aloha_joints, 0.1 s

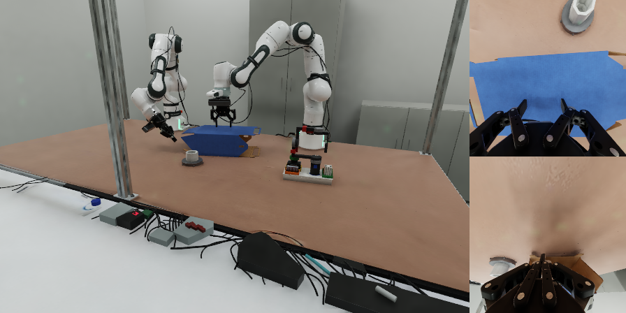R joints 44 21 -18 -131 72 132 42, 417 -189 65, -18 61 -78, -96 -28 1, 0. L joints -62 10 4 -126 -1 134 -72, 289 72 144, -3 2 -100, 26 -96 -3, 80. Camera 1665 804 487, -85 -41 -32, -43 90 0
[-1.089, 0.174, 0.069, -2.201, -0.023, 2.331, -1.253, 0.90, 0.761, 0.361, -0.311, -2.287, 1.265, 2.296, 0.730, 0.00]

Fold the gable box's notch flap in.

[-1.096, 0.177, 0.067, -2.190, 0.008, 2.352, -1.301, 0.90, 0.754, 0.437, -0.291, -2.223, 1.313, 2.296, 0.702, 0.00]
